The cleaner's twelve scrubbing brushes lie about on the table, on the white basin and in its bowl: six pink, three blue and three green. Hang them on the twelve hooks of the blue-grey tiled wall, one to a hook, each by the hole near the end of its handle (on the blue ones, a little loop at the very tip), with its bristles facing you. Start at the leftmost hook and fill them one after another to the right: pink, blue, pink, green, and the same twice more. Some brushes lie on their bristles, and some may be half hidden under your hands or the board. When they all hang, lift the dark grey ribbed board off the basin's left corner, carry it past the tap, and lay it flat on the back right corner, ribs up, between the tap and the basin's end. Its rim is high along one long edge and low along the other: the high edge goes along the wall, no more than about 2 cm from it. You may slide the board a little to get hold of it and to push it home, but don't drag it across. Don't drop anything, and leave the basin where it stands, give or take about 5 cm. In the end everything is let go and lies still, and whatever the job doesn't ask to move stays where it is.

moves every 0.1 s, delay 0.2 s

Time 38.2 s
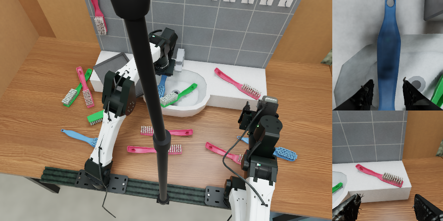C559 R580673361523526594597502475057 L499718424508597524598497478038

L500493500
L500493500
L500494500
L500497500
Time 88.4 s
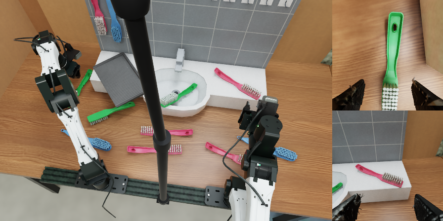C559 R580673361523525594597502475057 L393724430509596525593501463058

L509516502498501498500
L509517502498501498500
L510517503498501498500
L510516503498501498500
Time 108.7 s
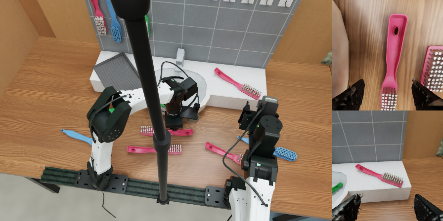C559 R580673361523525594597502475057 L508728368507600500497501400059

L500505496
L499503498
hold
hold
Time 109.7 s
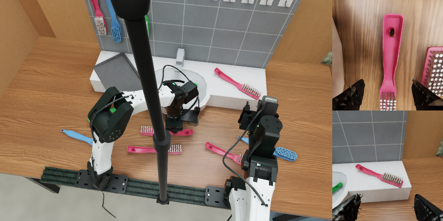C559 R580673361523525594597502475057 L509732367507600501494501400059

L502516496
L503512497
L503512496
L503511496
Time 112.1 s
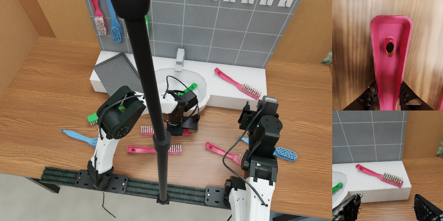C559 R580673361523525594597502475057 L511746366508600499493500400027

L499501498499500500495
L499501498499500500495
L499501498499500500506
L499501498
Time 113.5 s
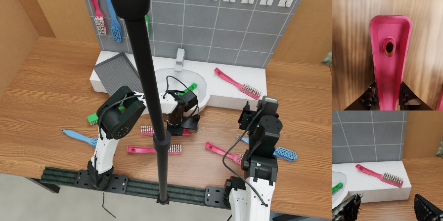C559 R580673361523525594597502475057 L510746365507600498492498400026

L498420506512490486500
L497421520515486482500
L495426530516484481500
L489430535515482482500
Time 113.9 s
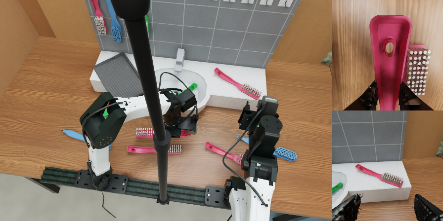C559 R580673361523525594597502475057 L508728358513599500494501400026

L488431537515481482500
L490428538516481481500
L492424539517482480500
L492421541519482479500
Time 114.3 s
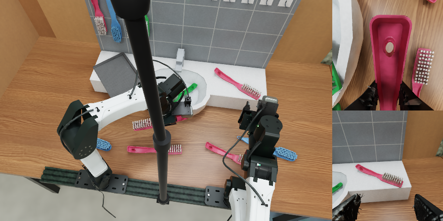C559 R580673361523525594597502475057 L505712365528595515511512401026

L491424542519481478500
L489426541518481478500
L487430541517481479500
L487432540517481479500
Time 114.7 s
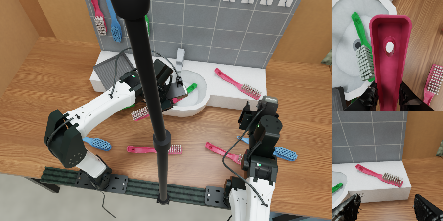C559 R580673361523525594597502475057 L503695376542584533530522407026

L486435540518482479500
L485437540518481479500
L483441540517481479500
L481448538515481480500
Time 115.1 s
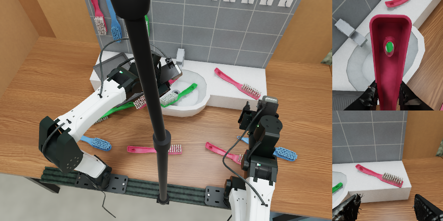C559 R580673361523525594597502475057 L502681389550569552549527417026

L478456539514480480500
L477463538513480481500
L476469539512479481500
L476473541512479482500
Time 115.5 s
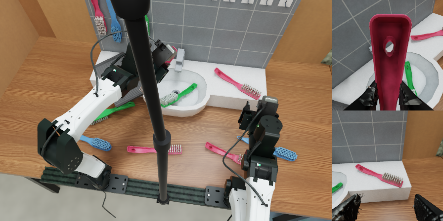C559 R580673361523525594597502475057 L501669402555547570567526430026

L475479544511478482500
L474486546509478482500
L474487546509478482500
L473484546509477481500
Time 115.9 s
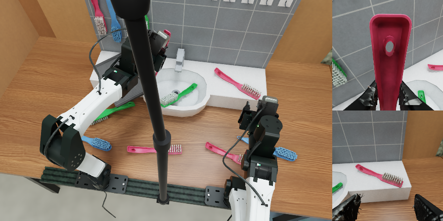C559 R580673361523525594597502475057 L499661415551524583581520444026

L474481545508479484500
L475478544506481486500
L477468541507483488500
L479459530509486489500
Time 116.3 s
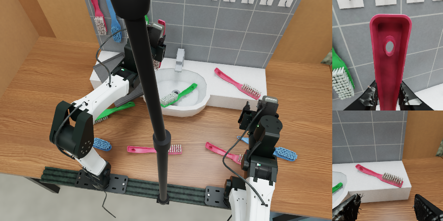C559 R580673361523525594597502475057 L497661428541510591590510458026

L481451529509489491500
L484448534507490493500
L484456527506491494500
L484467515505492495500
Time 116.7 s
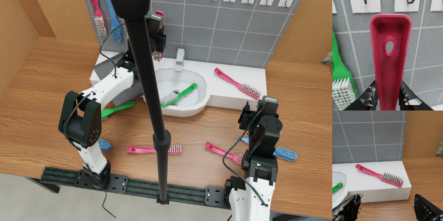C559 R580673361523525594597502475057 L497657439535505594593505465026

L483475507504493496500
L483475506505493497500
L483475506505493497500
L484475506505493497500
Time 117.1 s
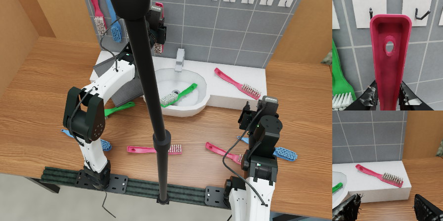C559 R580673361523525594597502475057 L497654443534504594594504466026

L487478507504494497500
L492485508502496498500
L496493509
L498499507
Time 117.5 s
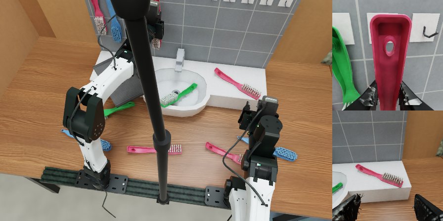C559 R580673361523525594597502475057 L494648444530499595595503470026

L499501504
L499499502
L499498501
L499497501
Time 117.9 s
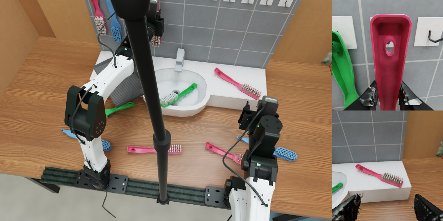C559 R580673361523525594597502475057 L493647446529500596596503471026

L498498501
hold
hold
hold
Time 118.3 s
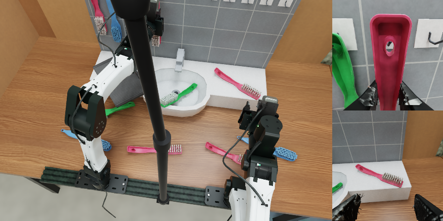C559 R580673361523525594597502475057 L493647446529499596596503471026

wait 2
L501501502
L503501505501500501500
L503502505
L503502506
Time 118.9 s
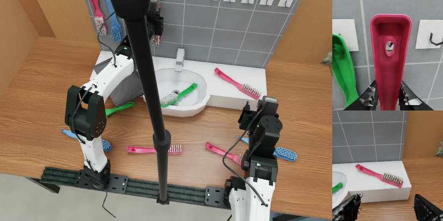C559 R580673361523525594597502475057 L493647447528499596596503472026

L504499506
L503496505
L503498506
L503501506501500502500
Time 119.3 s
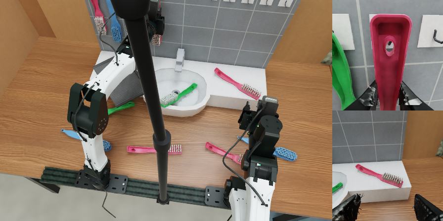C559 R580673361523525594597502475057 L494648449528500596596503472026

L502502505
L501503506
L501502506
L501503506
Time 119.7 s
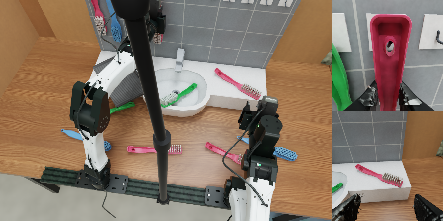C559 R580673361523525594597502475057 L495648451528499596596503472026

L502504506
L502503506501500502500
L502502505
L501500503
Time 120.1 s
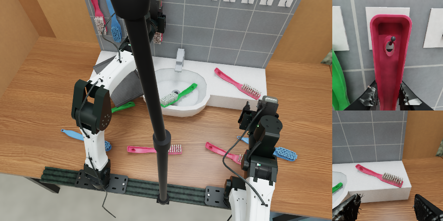C559 R580673361523525594597502475057 L495650453528500596596503472026

hold
hold
hold
hold
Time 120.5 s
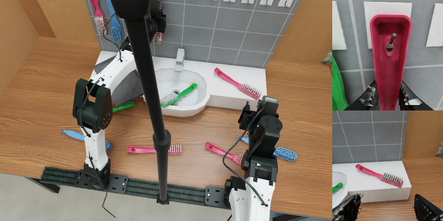C559 R580673361523525594597502475057 L495650454528500596596503472026

L501499500501500501518
L501499500501500500518
L501499500500500500510
hold
L501502500
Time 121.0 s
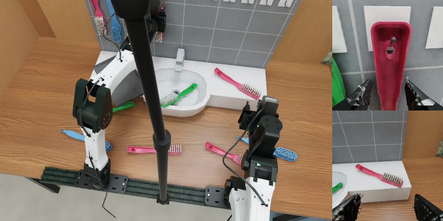C559 R580673361523525594597502475057 L495650454528499596596504473043

L501504500
L501504500
L501504500
L501504500
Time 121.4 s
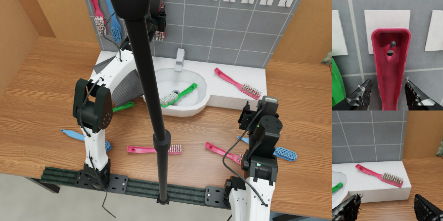C559 R580673361523525594597502475057 L495649454528499596596504473043

L501503500
hold
hold
hold
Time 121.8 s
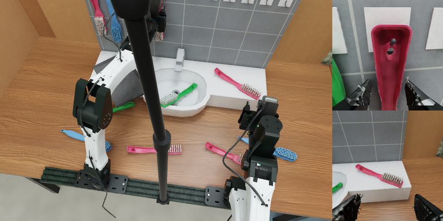C559 R580673361523525594597502475057 L495649454527499596596504473043

hold
L498501485
L495502471
L486504460497497498518
L481491453498495495518
L478485452498494493508
L472494458494491491500
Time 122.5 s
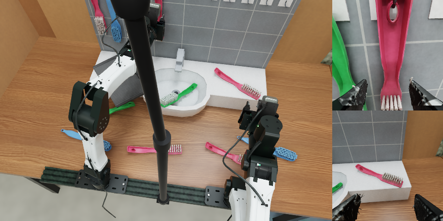C559 R580673361523525594597502475057 L493657448525506597597505474057

L468506464490489490500
L473509472490490491500
L472509473490489490500
L469509471490488489500
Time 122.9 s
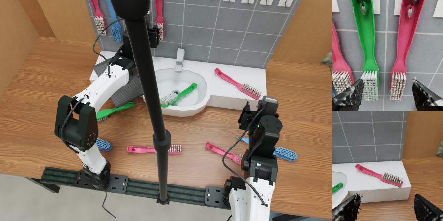C559 R580673361523525594597502475057 L485657436517514598599498483061

L471506474492489490500
L470505473493488489500
L467509472491487489500
L469509475492488490500
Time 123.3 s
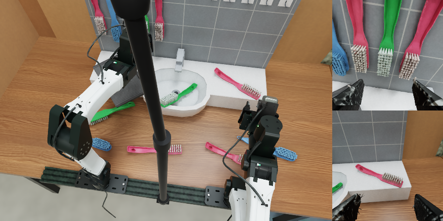C559 R580673361523525594597502475057 L477662429508527596599490494061

L467508476492487489500
L465511474491487489500
L468510476492488490500
L469510475493487490500
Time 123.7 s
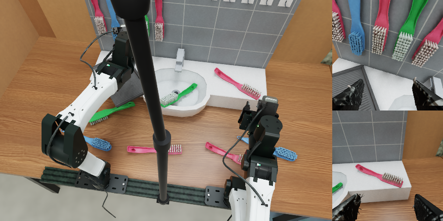C559 R580673361523525594597502475057 L469667421500539592598484507061

L468514474491487490500
L470515476492488491500
L470515476492488490500
L471518474491488490500
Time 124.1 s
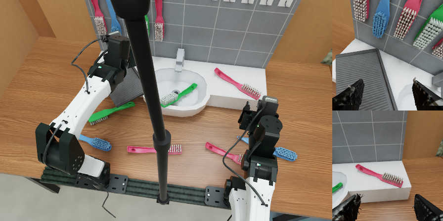C559 R580673361523525594597502475057 L460673414492551585596480522061

L473517475492489490500
L475518476492489490500
L475521474491490489500
L477521475491490490500
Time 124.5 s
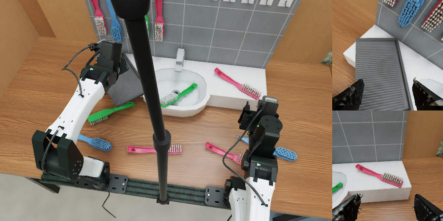C559 R580673361523525594597502475057 L450678406484562577590478537061

L478523475491490489500
L478524474491490489500
L478525475491491490500
L479525475491491490500
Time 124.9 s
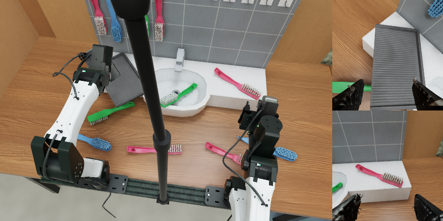C559 R580673361523525594597502475057 L441686399480572566583477550061

L479526474490491490500
L480527474490491490500
L481527475491491490500
L481529474490491490500
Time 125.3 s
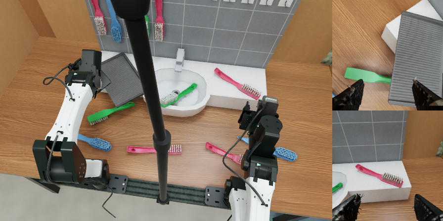C559 R580673361523525594597502475057 L432694392478582554575479563061

L481529474490491490500
L482530474490492490500
L482533475489492490500
L482535475488492490500
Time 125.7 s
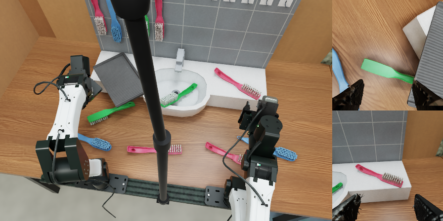C559 R580673361523525594597502475057 L424702384479589541565481574061

L482536475488493491500
L482535474488493491500
L483535474488493491500
L483534474488493491500
